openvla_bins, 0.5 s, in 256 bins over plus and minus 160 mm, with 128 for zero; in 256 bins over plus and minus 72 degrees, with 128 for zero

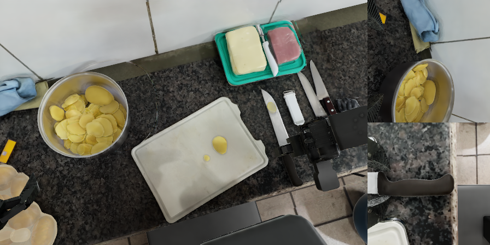R 329 88 948, 0 21 98, -97 25 -5, 43. L -427 114 774, 10 -63 77, 99 12 -3, 95. Camera 958, 0 -22 -98

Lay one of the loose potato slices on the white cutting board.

128 128 128 128 128 128 151 128 128 128 128 128 128 255
